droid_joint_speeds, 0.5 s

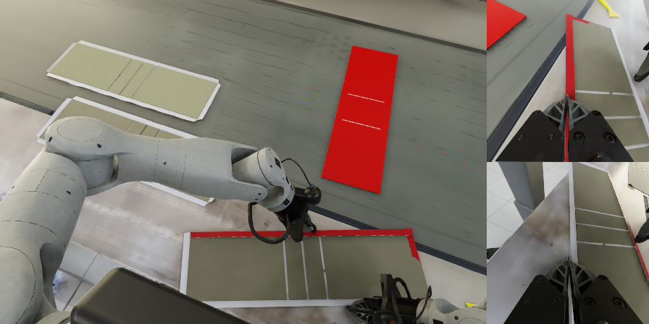R joints -136 14 87 -111 12 -26 29, 230 -233 15, -4 60 -80, 90 37 23, 0. L joints 26 -62 6 -91 -77 39 -4, 374 -108 14, 4 -60 -80, -89 -38 24, 0. Camera 91 -41 771, 45 19 -87, 38 -93 0

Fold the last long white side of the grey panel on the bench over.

[-0.10, -0.01, 0.07, 0.02, -0.03, 0.00, -0.02, 1.00, -0.03, -0.01, 0.06, 0.00, -0.03, -0.05, 0.01, 1.00]
